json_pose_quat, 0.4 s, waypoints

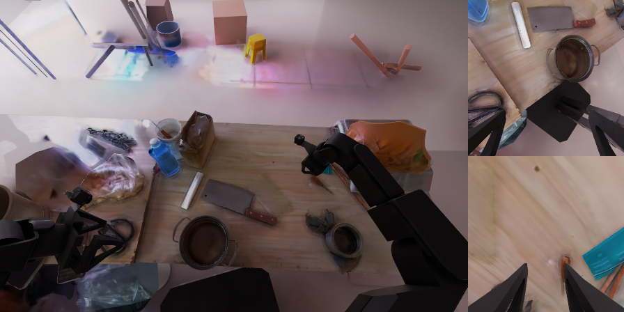R 579 -461 100, 9 12 -99, 53 -84 -5, 40. L 475 147 261, 6 -53 -84, -71 -62 34, 92. Base. Camera 354 -121 745, 46 -12 -88, -24 -97 1
{"right": {"position": [0.579, -0.461, 0.100], "rotation": [0.043, -0.958, -0.276, -0.061], "gripper": 0.040}, "left": {"position": [0.475, 0.147, 0.261], "rotation": [0.245, 0.890, -0.359, 0.134], "gripper": 0.092}, "base": [0.000, 0.000, 0.000]}

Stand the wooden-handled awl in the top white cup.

{"right": {"position": [0.563, -0.497, 0.082], "rotation": [0.027, -0.967, -0.252, -0.026], "gripper": 0.043}, "left": {"rotation": [0.245, 0.891, -0.359, 0.134], "gripper": 0.091}}
